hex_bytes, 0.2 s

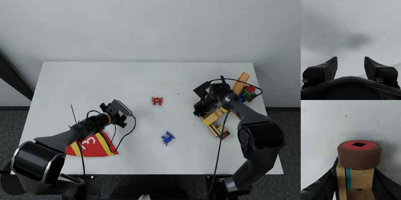R 261 849 339, -4 100 1, 82 3 57, 47. L -129 830 330, 34 75 56, -75 -14 65, 52. Camera 884, 1 91 42, 100 -1 0

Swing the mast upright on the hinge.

8488358078057FF848ABB80080080080080080079E
